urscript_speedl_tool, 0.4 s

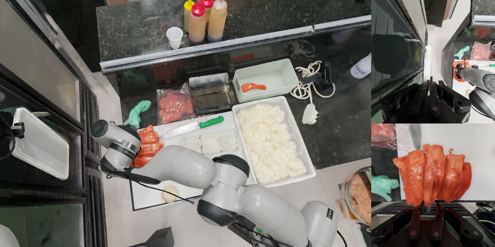R -295 1089 231, 3 100 -1, 20 -2 -98, 40. L -538 691 196, -4 99 15, 97 0 24, 5. Camera 1144, 0 95 32, 100 0 0

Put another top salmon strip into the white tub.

speedl(in_tool([0.000, 0.000, 0.000, 0.00, 0.00, 0.00]), a=5) # right
rq_move(141) # right
speedl(in_tool([0.000, 0.000, 0.000, 0.00, 0.00, 0.00]), a=5) # left
rq_move(254) # left
